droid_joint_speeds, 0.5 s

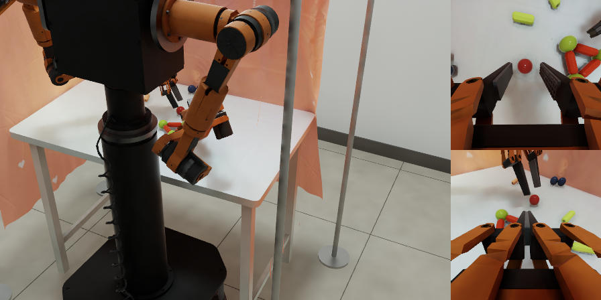R joints 88 -114 -85 -78 37 50 -83, 400 66 67, 53 67 -52, 79 -62 0, 0. L joints -109 -82 131 -95 -32 82 31, 492 158 57, 11 -40 -91, -97 -26 0, 46. Camera -1054 -867 1056, 74 39 -55, 47 -88 0

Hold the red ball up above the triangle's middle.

[0.00, 0.00, 0.00, 0.00, 0.00, 0.00, 0.00, 1.00, -0.05, 0.01, 0.00, -0.11, -0.03, 0.12, -0.06, 0.53]
